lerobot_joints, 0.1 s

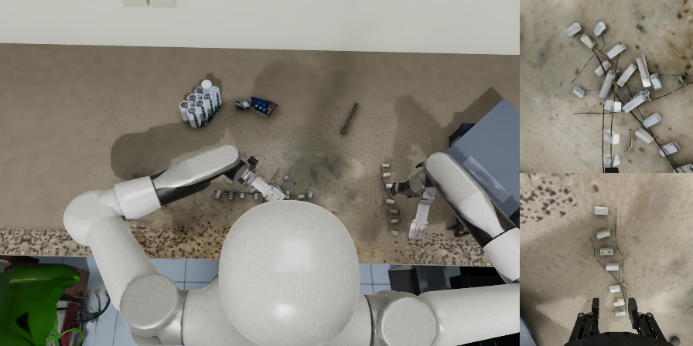R joints 109 82 -120 -107 -29 -51 60, 362 -388 117, 13 -2 -99, 15 99 0, 36. L joints -69 37 87 -100 17 26 -63, 441 66 68, 28 -21 -94, -74 57 -35, 1. Camera -10 37 1220, 36 0 -93, 2 -100 1
{"right_j1.pos": 109.5, "right_j2.pos": 82.1, "right_j3.pos": -120.2, "right_j4.pos": -107.2, "right_j5.pos": -29.2, "right_j6.pos": -51.2, "right_j7.pos": 59.9, "right_grip.pos": 52, "left_j1.pos": -69.4, "left_j2.pos": 36.6, "left_j3.pos": 86.7, "left_j4.pos": -99.6, "left_j5.pos": 16.8, "left_j6.pos": 26.5, "left_j7.pos": -63.2, "left_grip.pos": 1}

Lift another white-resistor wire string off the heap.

{"right_j1.pos": 109.5, "right_j2.pos": 82.1, "right_j3.pos": -120.2, "right_j4.pos": -107.2, "right_j5.pos": -29.2, "right_j6.pos": -51.2, "right_j7.pos": 59.9, "right_grip.pos": 53, "left_j1.pos": -70.4, "left_j2.pos": 36.6, "left_j3.pos": 87.5, "left_j4.pos": -99.8, "left_j5.pos": 15.8, "left_j6.pos": 26.8, "left_j7.pos": -62.9, "left_grip.pos": 0}
